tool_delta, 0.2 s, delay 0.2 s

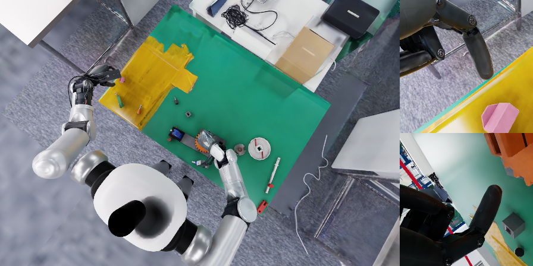R 39 1053 92, 20 90 39, -81 -8 58, 61, tips 90 121 71, 57 146 147, 33 96 74, 11 104 76, -12 113 68. L -485 1036 458, 38 92 -1, -20 8 -98, 55, tips 54 -119 103, 2 -149 153, -10 -96 73, -31 -98 75, -50 -97 68. Camera 1117, 1 99 13, 100 -1 0

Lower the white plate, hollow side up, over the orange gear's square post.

R496500499500500502506t500500500i500499500 L500500500500500500503t500500500i500501500
